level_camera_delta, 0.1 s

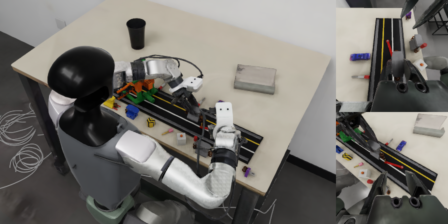R 157 828 697, -3 63 78, 100 0 5, 38. L 90 837 784, 55 74 -40, -55 -4 -83, 22. Camera 923, 0 73 68, 100 0 0

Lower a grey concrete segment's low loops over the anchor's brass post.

R500500500500500500501 L502509504504499502478
